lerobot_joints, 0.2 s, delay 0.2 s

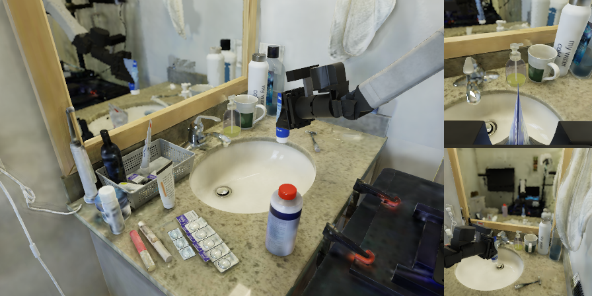R joints -14 97 49 27 4 1, 453 -124 132, 88 -30 -37, -32 -95 1, 20. Camera 122 578 495, 53 -68 -50, -79 -61 -1
{"j1.pos": -13.9, "j2.pos": 96.9, "j3.pos": 48.7, "j4.pos": 26.5, "j5.pos": 4.3, "j6.pos": 1.4, "grip.pos": 27}

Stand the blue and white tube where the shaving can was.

{"j1.pos": -21.6, "j2.pos": 104.6, "j3.pos": 55.3, "j4.pos": 33.1, "j5.pos": 0.2, "j6.pos": -0.5, "grip.pos": 0}
